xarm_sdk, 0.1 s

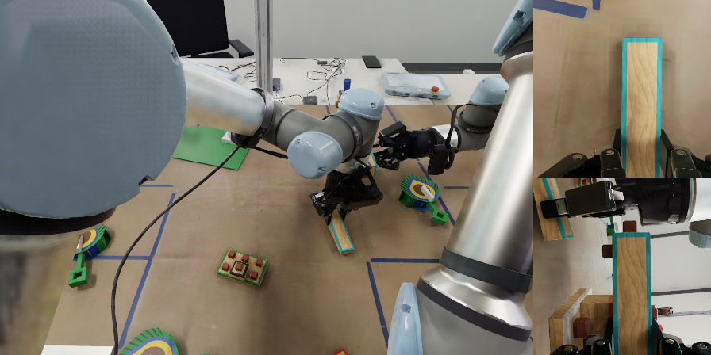R 553 -275 124, -12 99 -10, 8 11 99, 32. L 411 -185 28, 0 0 -100, -22 98 0, 32. Camera -67 -31 587, 74 2 -67, 2 -100 -1
right.set_servo_cartesian([553.4, -274.6, 123.6, 95.5, -5.2, -173.5])
right.set_gripper_position(310)
left.set_servo_cartesian([410.8, -185.2, 27.5, 179.9, 0.2, -167.2])
left.set_gripper_position(310)

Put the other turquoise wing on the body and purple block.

right.set_servo_cartesian([553.5, -274.7, 123.4, 95.5, -5.2, -173.6])
right.set_gripper_position(4)
left.set_servo_cartesian([411.5, -185.4, 45.5, 180.1, 0.5, -167.1])
left.set_gripper_position(0)
